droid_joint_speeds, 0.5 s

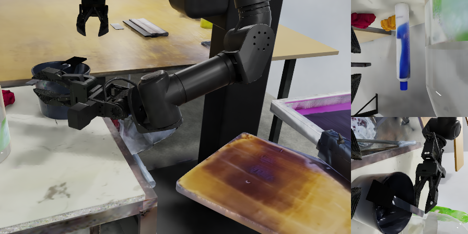R joints 35 -23 -10 -135 1 17 67, 265 -114 167, 27 84 -47, 95 -31 0, 39. L joints 5 21 -1 -84 96 43 -22, 468 117 120, 72 -69 0, 0 1 100, 31. Camera 540 1064 524, -40 -79 -47, -91 42 6

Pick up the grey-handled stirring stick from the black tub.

[0.00, 0.00, 0.00, 0.00, 0.00, 0.00, 0.00, 0.58, 0.26, 0.15, 0.14, -0.13, 0.06, 0.06, -0.14, 0.67]
